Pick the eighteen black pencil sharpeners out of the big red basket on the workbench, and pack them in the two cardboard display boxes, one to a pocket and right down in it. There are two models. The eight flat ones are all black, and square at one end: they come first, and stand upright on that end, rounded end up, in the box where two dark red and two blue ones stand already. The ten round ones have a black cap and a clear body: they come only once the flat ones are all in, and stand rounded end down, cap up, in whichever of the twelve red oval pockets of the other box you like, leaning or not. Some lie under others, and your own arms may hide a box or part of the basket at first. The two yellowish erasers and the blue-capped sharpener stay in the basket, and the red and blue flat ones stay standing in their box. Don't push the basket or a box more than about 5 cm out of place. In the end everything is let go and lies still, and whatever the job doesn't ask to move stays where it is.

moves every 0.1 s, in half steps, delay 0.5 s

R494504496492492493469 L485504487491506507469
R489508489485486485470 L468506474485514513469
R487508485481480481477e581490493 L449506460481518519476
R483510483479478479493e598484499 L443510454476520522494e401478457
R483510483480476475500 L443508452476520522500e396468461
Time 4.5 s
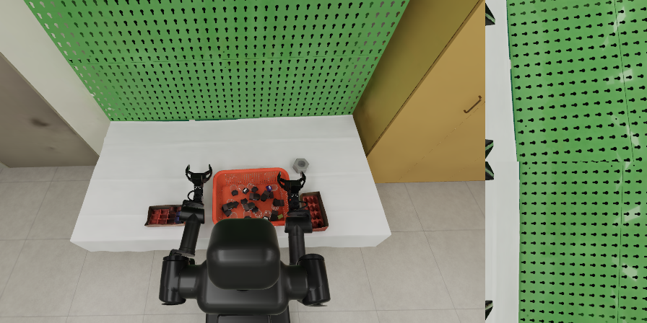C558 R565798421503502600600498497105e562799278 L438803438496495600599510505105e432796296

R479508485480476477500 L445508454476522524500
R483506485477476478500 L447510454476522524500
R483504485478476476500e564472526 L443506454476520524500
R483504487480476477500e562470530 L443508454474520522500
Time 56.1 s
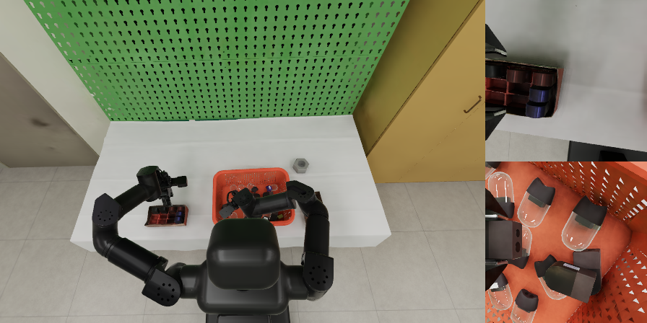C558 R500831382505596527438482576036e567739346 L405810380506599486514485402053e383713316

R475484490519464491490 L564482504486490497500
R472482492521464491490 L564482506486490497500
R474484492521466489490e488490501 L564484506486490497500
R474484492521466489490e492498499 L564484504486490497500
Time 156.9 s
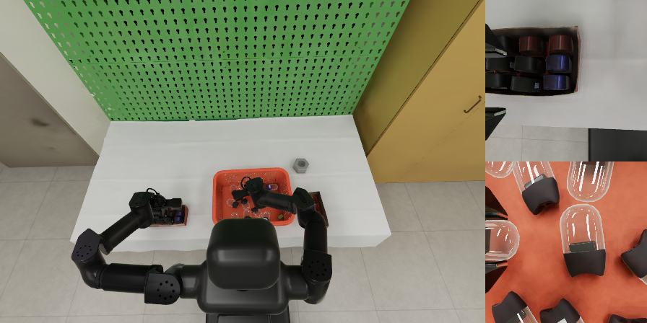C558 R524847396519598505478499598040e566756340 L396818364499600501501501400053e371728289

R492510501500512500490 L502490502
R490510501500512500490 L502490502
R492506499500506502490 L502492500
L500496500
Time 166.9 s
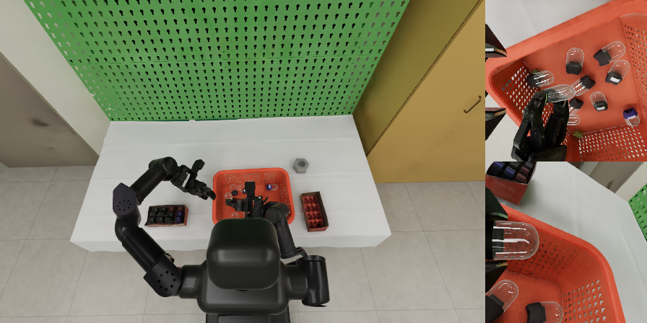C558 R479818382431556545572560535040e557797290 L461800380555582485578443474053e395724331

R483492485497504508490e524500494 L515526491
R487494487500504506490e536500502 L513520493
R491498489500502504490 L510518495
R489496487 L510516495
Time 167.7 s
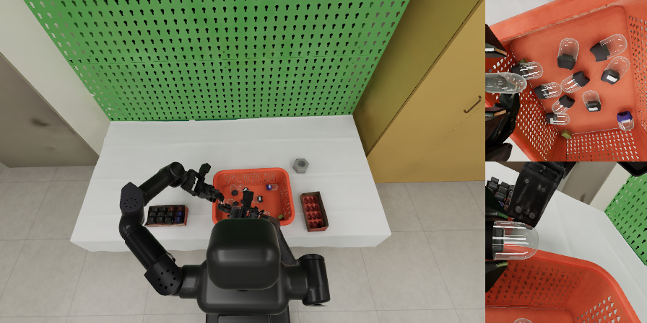C558 R471814374428546552564573524040e560799279 L470808379557581487579442481053e397728333

L500506498
L500504498
L500504498
hold
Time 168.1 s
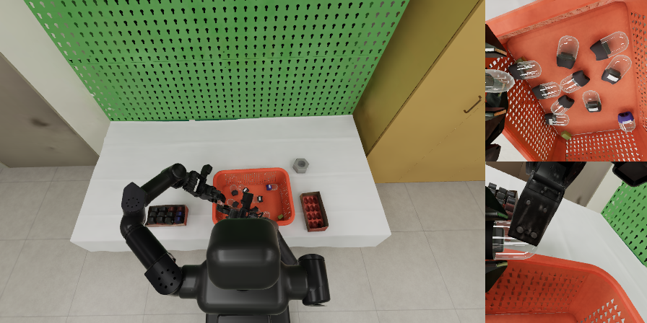C558 R469813372428544554562575523040e563799279 L471810379557581486579441481053e398729334

hold
hold
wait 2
L498502500500500500460
L496502500500500498460
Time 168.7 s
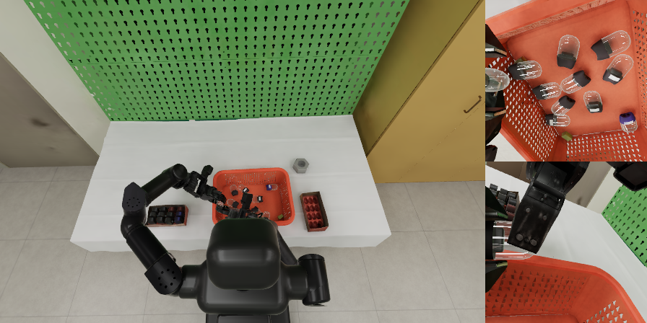C558 R468813372428544554562575523040e564799279 L472811378557581486579442481053e398729334

L498502500500500498460
L500500500500500500476
L500500500500500500476
L500500500500500500476
hold
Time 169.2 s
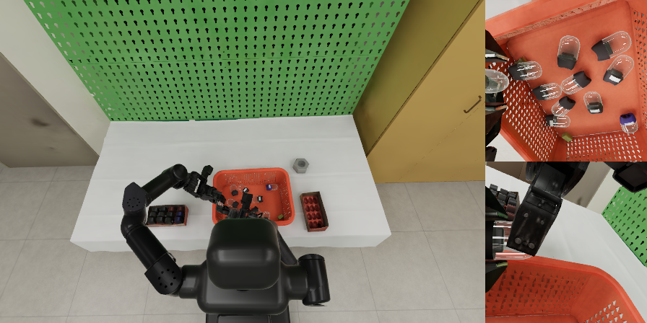C558 R468813372428544554562575523040e564799279 L472812378557581486579442481034e398729334

hold
R500500500500500500516
R500500500500500500516
R500500500500500500514
R500500500500500500505
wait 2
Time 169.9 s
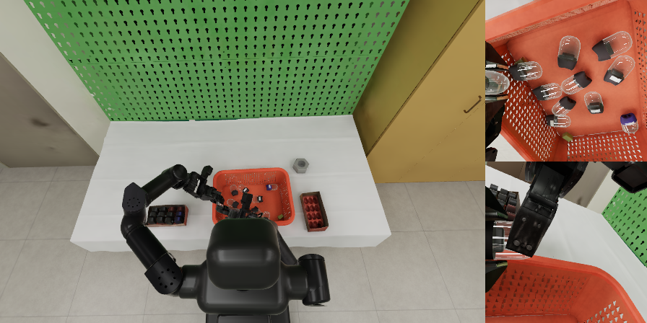C558 R468813372428544554562575523040e564799279 L471812378557581486579441481024e398729334

hold
R515490489
R532482478
R546480469502500498500e563492484
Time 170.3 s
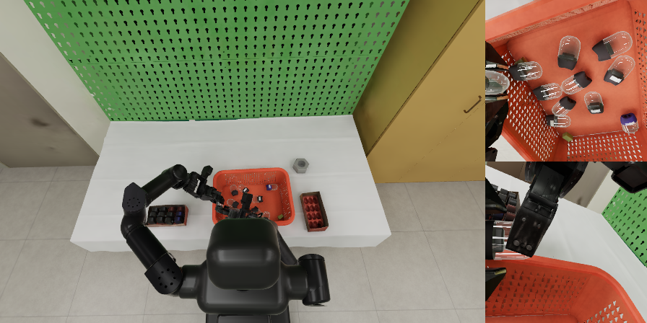C558 R468813372428544554562575523054e565799279 L471812378557581486579441481024e398729334

R552478465e575488485
R558482468509498489500 L516498501494496502490
R562484476515498483500 L532496500488492503490
R567490484522496477500 L546496499486490503490
R567492486526496476500 L552496501484486505490
R569492489528496474500 L554496502482486505490
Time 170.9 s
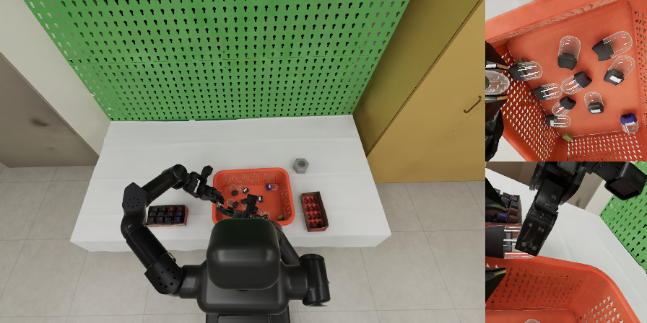C558 R475808368428543554562575523054e571798276 L471812378557581486579441481024e399729334

R569492487526496474500 L554498502484488505490
R569492489526496474500 L554498502484488505490
R569492489526496476500 L554498500482488505490
R569492489526496474500 L554498500482486505490e512580495
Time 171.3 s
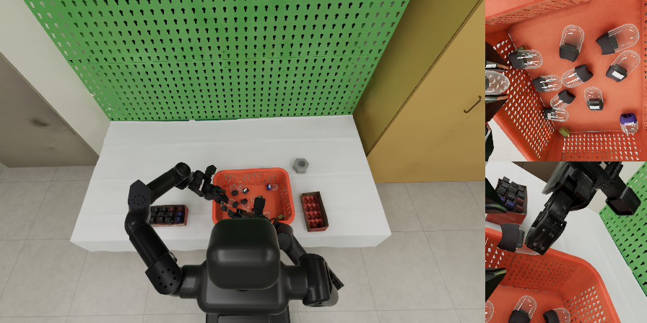C558 R487805363432545558570563533054e585794273 L479811378557580482580441492024e403729337

R569492487526496474500 L554498500483486507490e504660466
R567492486526494474500 L563494494478482499490e523694451
R569494487526494474500 L569494491474480496490e543656461
R569494487526496474500 L573494491472478496490e554614472
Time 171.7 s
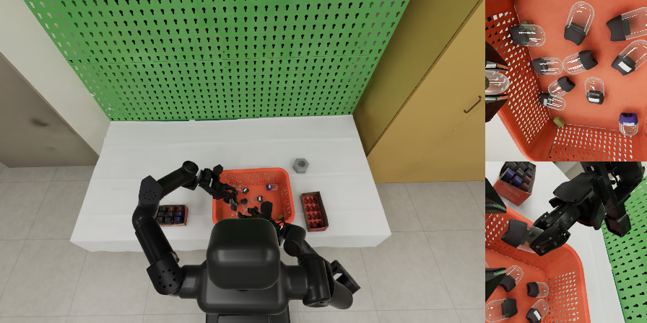C558 R501802362438544565578542546054e599787270 L490810378557579477582443508024e410732341

R567496484524496474500 L571496487474482494490
R567496484524496474500 L565492492480486499490
R567496484526496474500 L563492494480488501490
R565498486524496474500 L562492496480488503490
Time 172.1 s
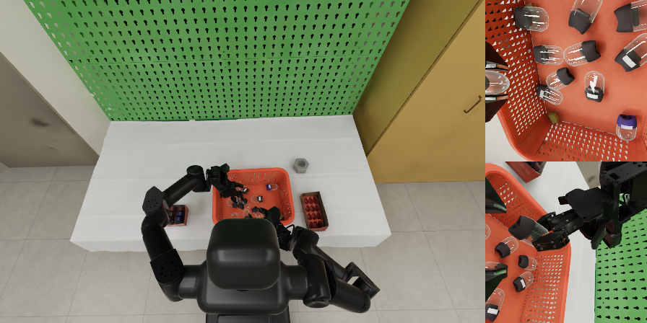C558 R514800360444541572582517555054e612775266 L499809380553581475585451519024e414750339

R559504488520496477500 L558492496482486503490
R543506491513496483500 L544492497488490501490
R518514505505498488500 L534494496490494501490
R501514520503500492500 L528496498490494501490
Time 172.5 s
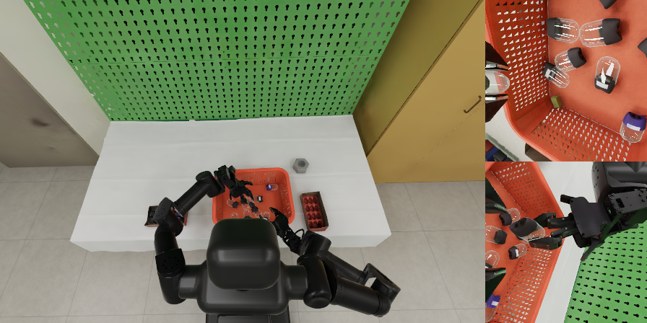C558 R528797358449536578581491558054e623759263 L512808379557576469581455538024e423764335

R496508526 L526496498492494499490
R498506524504500498500 L520498497494496500490
R499506520 L516498499494498502490
R499508516502500498500 L516496499494496502490
